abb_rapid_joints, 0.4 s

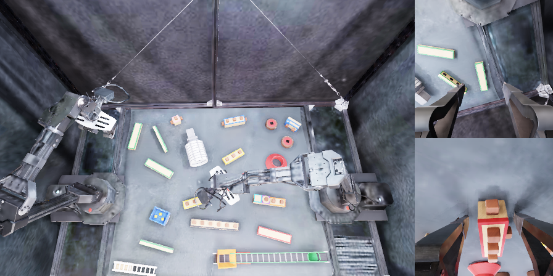R joints -2 30 0 -9 72 -28, 45 -55 16, 13 -22 -97, 86 51 0, 55. L joints 69 -29 27 0 91 -2, 189 402 235, 0 0 -100, 34 94 0, 56. Camera -188 18 1056, 40 2 -92, 0 -100 -2
T_ROB_R: MoveAbsJ [-2.2,29.9,-0.1,-8.5,72.2,-28.4], vmax, fine, tool0;
T_ROB_R: g_MoveTo 54.9;
T_ROB_L: MoveAbsJ [69.0,-28.7,27.2,0.3,91.2,-1.6], vmax, fine, tool0;
T_ROB_L: g_MoveTo 56.0;

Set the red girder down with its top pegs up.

T_ROB_R: MoveAbsJ [-1.5,27.9,-6.3,-8.0,80.3,-28.5], vmax, fine, tool0;
T_ROB_R: g_MoveTo 56.2;
T_ROB_L: g_MoveTo 56.3;
